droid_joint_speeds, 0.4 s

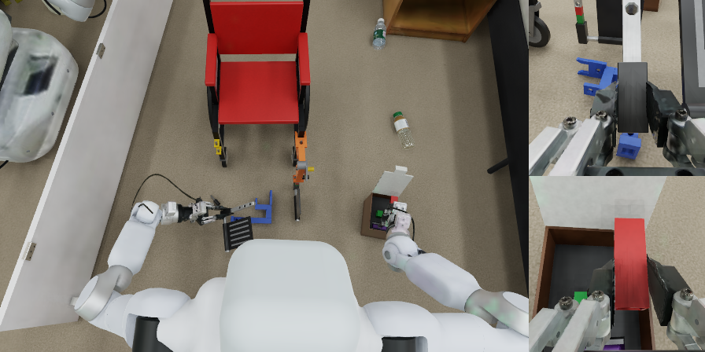R joints -46 20 -36 98 78 6 38, 427 -444 154, 69 -21 -69, -16 -98 14, 24. L joints 52 -49 -3 -62 -24 -29 67, 371 175 149, 18 -92 -36, -98 -19 -1, 22. Camera 45 21 1440, 35 2 -94, 6 -100 0

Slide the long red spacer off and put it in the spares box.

[0.22, 0.02, 0.06, -0.03, 0.23, -0.65, -0.07, 1.00, 0.00, 0.00, 0.00, 0.00, 0.00, 0.00, 0.00, 1.00]
